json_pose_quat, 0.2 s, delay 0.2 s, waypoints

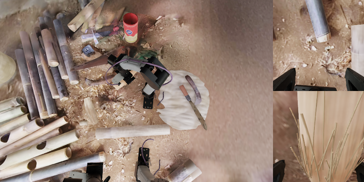R 182 -335 60, -4 2 -100, 77 -64 -4, 88. L 241 228 261, 25 2 -97, 8 -100 0, 61. Camera 68 -5 940, 3 -26 -96, -99 -11 0
{"right": {"position": [0.182, -0.335, 0.060], "rotation": [0.016, -0.906, -0.423, 0.013], "gripper": 0.088}, "left": {"position": [0.241, 0.228, 0.261], "rotation": [0.006, -0.991, -0.041, -0.128], "gripper": 0.061}}

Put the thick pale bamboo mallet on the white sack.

{"right": {"position": [0.189, -0.342, 0.038], "rotation": [0.006, -0.910, -0.415, 0.004], "gripper": 0.084}, "left": {"rotation": [0.008, -0.991, -0.044, -0.127], "gripper": 0.062}}
